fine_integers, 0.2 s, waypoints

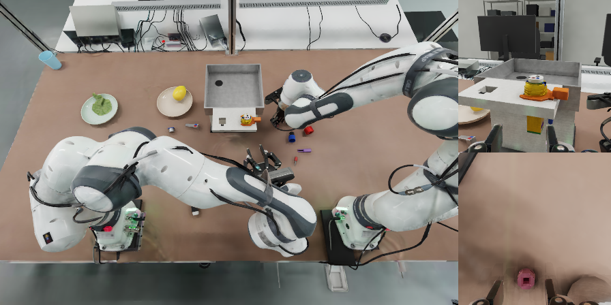R 449 -238 32, 0 0 -100, 58 -82 0, 41. L 205 -72 270, 95 27 -17, 27 -96 0, 42. Camera -54 20 937, 35 1 -94, -1 -100 -1
44918,-23848,3237,-29914,-9538,73,4071,20477,-7193,26984,-22558,-3152,-18951,4230

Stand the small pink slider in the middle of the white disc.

44917,-23843,2532,-29914,-9520,61,4092,20463,-7177,26983,-22562,-3146,-18954,4213
